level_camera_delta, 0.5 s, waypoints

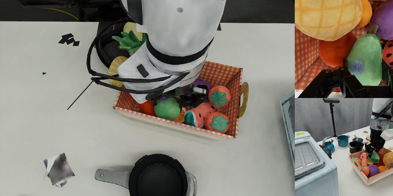R 46 470 219, 2 100 5, 98 -1 -19, 51. Camera 555, 0 89 45, 100 0 0

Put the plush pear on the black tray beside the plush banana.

R499405528500486507460
